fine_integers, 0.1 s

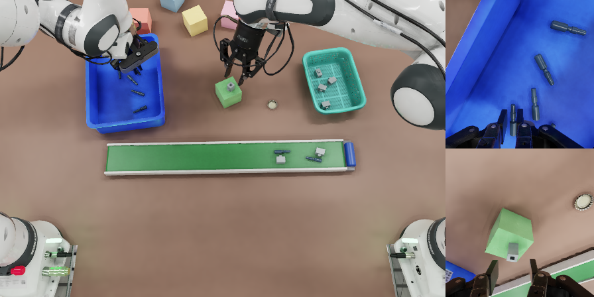R 466 -17 113, -41 28 -87, -56 -83 0, 41. L 549 294 34, 0 0 -100, -63 77 0, 13. Camera -86 0 1038, 34 2 -94, 0 -100 -2
46560,-1733,11266,-27697,8471,7366,4071,54876,29411,3384,-10559,29582,-9,1338

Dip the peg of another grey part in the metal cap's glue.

47417,-973,10643,-24656,10344,10024,4041,54876,29420,3387,-10569,29573,-21,1360
